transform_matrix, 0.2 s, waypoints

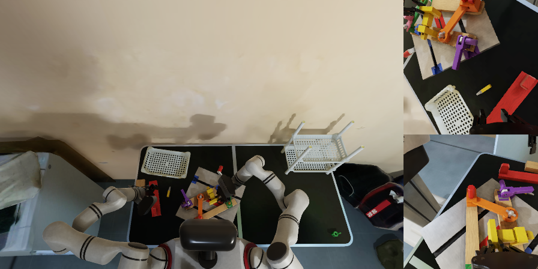R 287 -66 143, -24 45 -86, 89 45 -2, 12. L 322 268 151, 32 -30 -90, -64 63 -44, 34. Camera -12 21 1329, 50 0 -87, 0 -100 0
right matrix: -0.383 0.891 -0.244 0.287 0.770 0.454 0.448 -0.066 0.510 -0.016 -0.860 0.143; gripper: 0.012
left matrix: -0.696 -0.641 0.322 0.322 -0.717 0.629 -0.299 0.268 -0.011 -0.440 -0.898 0.151; gripper: 0.034

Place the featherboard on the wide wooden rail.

right matrix: -0.382 0.895 -0.231 0.291 0.777 0.446 0.443 -0.063 0.500 -0.011 -0.866 0.142; gripper: 0.000
left matrix: -0.696 -0.641 0.322 0.322 -0.718 0.629 -0.299 0.268 -0.011 -0.439 -0.898 0.151
